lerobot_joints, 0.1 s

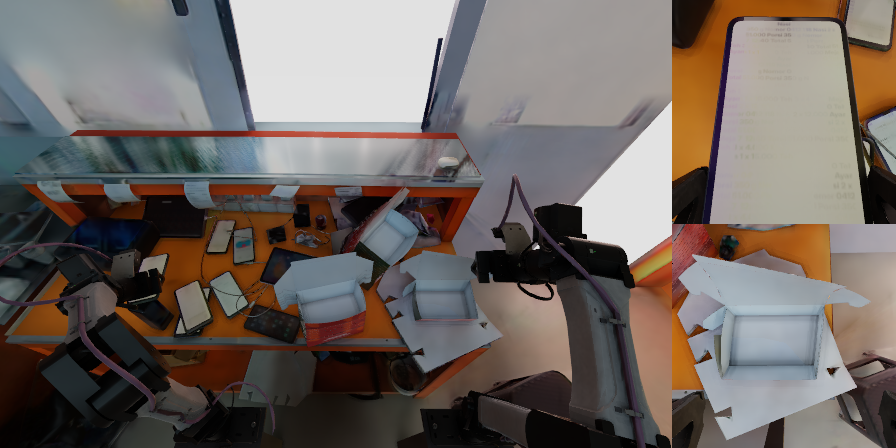R joints -13 74 91 -79 -7 -11, 274 -354 311, 50 0 -87, 0 -100 0, 90. L joints 49 91 68 -33 23 25, 311 570 169, 63 14 -77, 27 -96 5, 81. Camera -74 18 846, 67 1 -74, 1 -100 0
{"right_j1.pos": -13.3, "right_j2.pos": 73.6, "right_j3.pos": 91.5, "right_j4.pos": -78.8, "right_j5.pos": -6.8, "right_j6.pos": -11.5, "right_grip.pos": 100, "left_j1.pos": 49.2, "left_j2.pos": 90.9, "left_j3.pos": 67.7, "left_j4.pos": -33.1, "left_j5.pos": 22.7, "left_j6.pos": 25.3, "left_grip.pos": 90}

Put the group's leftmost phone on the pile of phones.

{"right_j1.pos": -13.3, "right_j2.pos": 73.6, "right_j3.pos": 91.5, "right_j4.pos": -78.8, "right_j5.pos": -6.8, "right_j6.pos": -11.5, "right_grip.pos": 100, "left_j1.pos": 36.8, "left_j2.pos": 76.1, "left_j3.pos": 55.9, "left_j4.pos": -25.4, "left_j5.pos": 5.2, "left_j6.pos": 4.7, "left_grip.pos": 74}
